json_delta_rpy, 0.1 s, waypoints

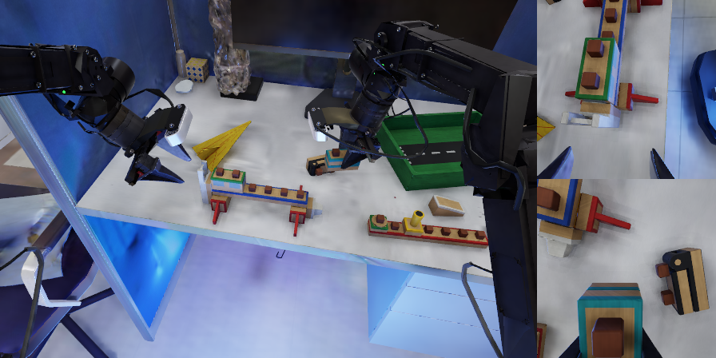R 446 -156 94, -2 24 -97, 100 9 0, 31. L 394 157 113, 3 -65 -76, -99 9 -12, 52. Camera -57 8 536, 71 -2 -71, 0 -100 3

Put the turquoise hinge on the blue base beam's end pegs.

{"right": {"position": {"x": -25.0, "y": 51.8, "z": 8.4}, "rotation": {"roll": 0.3, "pitch": -0.4, "yaw": -4.1}, "grip": 0.00}, "left": {"position": {"x": -0.4, "y": -0.7, "z": -0.4}, "rotation": {"roll": -0.4, "pitch": 0.2, "yaw": 0.1}, "grip": 0.60}}
